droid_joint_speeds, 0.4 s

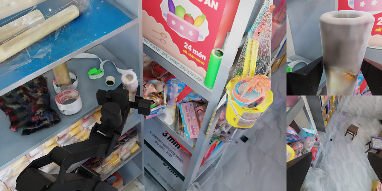R joints -1 82 107 -67 1 1, 357 -315 622, 74 -3 -68, -5 -100 -1, 86. L joints -5 62 15 49 -17 0, 342 323 466, 98 20 3, 20 -98 0, 49. Camera -193 -1 1209, 55 28 -79, 45 -89 0

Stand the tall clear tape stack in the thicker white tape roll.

[0.00, 0.00, 0.00, 0.00, 0.00, 0.00, 0.00, 0.37, -1.38, 0.00, -1.05, -0.15, 0.14, 0.56]
